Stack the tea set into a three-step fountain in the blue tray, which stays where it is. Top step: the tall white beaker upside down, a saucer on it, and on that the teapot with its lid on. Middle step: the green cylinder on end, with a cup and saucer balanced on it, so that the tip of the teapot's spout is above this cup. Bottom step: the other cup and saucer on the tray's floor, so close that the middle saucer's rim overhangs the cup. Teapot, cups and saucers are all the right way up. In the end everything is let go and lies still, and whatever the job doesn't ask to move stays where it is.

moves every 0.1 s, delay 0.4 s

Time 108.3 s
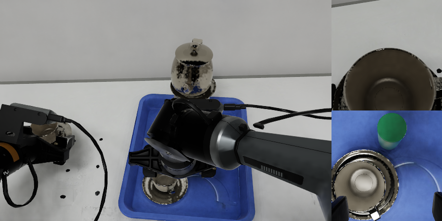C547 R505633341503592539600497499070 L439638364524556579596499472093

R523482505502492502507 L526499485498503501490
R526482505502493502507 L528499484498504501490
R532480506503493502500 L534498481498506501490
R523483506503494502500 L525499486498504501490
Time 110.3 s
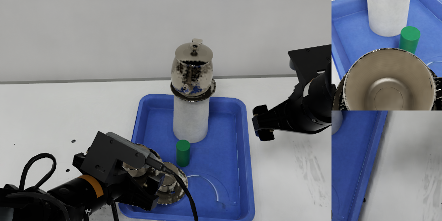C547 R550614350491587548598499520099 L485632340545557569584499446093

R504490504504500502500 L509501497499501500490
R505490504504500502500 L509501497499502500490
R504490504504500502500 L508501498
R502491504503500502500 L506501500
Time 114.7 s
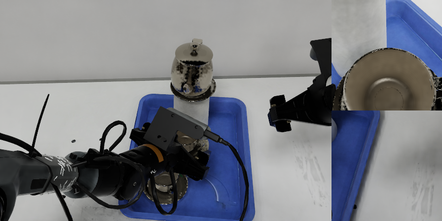C547 R555610352489584553598501520099 L508638358548557567581500441093

L496503501499499501506
L497502500
L498502500
L499502499
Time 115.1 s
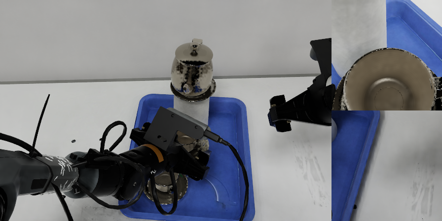C547 R555610352489584553598501520099 L508639359548557567581500441096

hold
hold
hold
hold
hold
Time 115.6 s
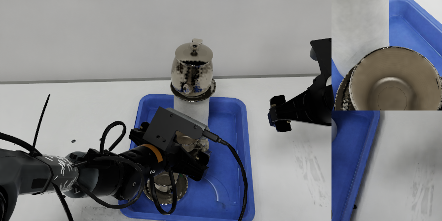C547 R555610352489584553598501520099 L507639359548557567581500442099

hold
hold
L501499500
L502498499
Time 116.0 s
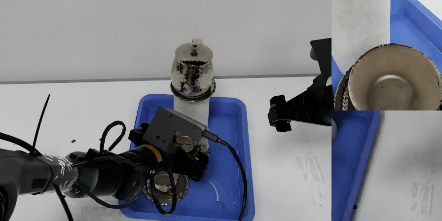C547 R555610352489584553598501520099 L507639359547558567582500442099

L500494498
L499489497
L499486496501501500500
L499483496502502500500
L498483494505505501500
L498485493507507503500
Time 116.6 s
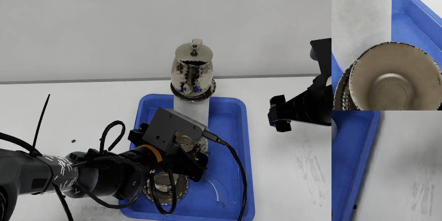C547 R555610352489584553598501520099 L506640359547558567582500443099

L496483489510511505500
L494479488513514506500
L486471482516516504500
L481466477516516501500
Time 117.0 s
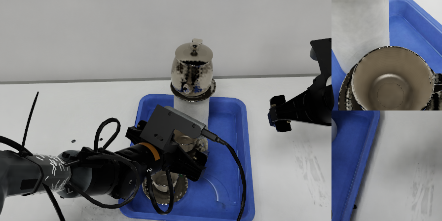C547 R555610352489584553598501520099 L506637357548558566580502440099

L476466474513513496500
L475467474509510493500
L476470476507508491500
L475471476505506490500
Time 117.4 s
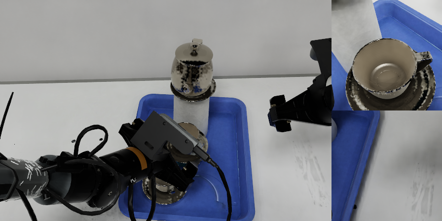C547 R555610352489584553598501520099 L502632352553554565570515430099

L474471475503505489500
L474472475502505488500
L474473475501504488500
L474474475500503487500
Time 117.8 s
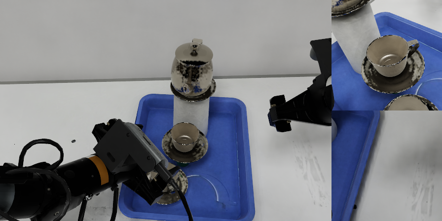C547 R555610352489584553598501520099 L492624344562546564563519425099

L476476476500503488500
L485482482500503491500
L488484484500502492500
L489486485500502493500
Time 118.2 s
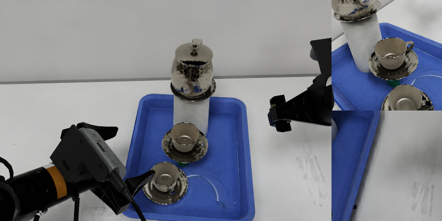C547 R555610352489584553598501520099 L482616337568538563563513423099

L490486485500502493500
L491488487500501494500
L494489489500501495500
L496491491500501496500
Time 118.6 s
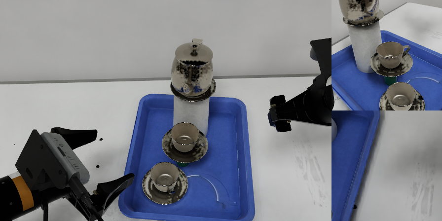C547 R555610352489584553598501520099 L475611332572532562564507423099

L497492492500502496500
L497492492500502496500
L497492491500502496500
L497492491500501496500
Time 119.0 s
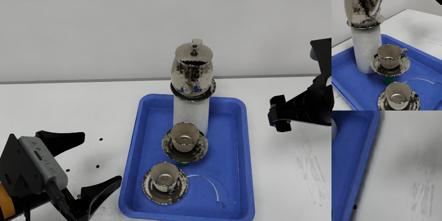C547 R555610352489584553598501520099 L472609329573529562564504423099

L498493492500501497500
L500495494500501497500
L502496495
L502496496
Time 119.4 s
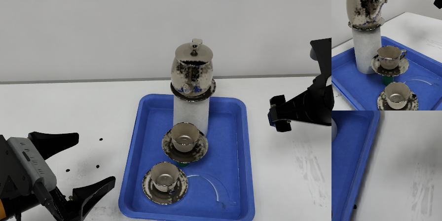C547 R555610352489584553598501520099 L470607328573527562564502423099

L502496496
L502496497
L502497497
L501498498
